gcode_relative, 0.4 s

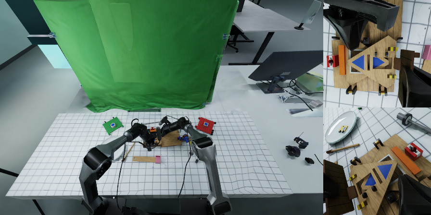R 440 4 35, 3 77 -64, 86 -35 -38, 0. L 333 35 73, 7 -25 -96, -99 -14 -4, 4. Camera -58 -43 899, 65 2 -76, 2 -100 -1

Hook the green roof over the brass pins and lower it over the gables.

T2 G91 G1 X-0.3 Y2.6 Z8.8 A0.0 B0.0 C0.0 S14.0
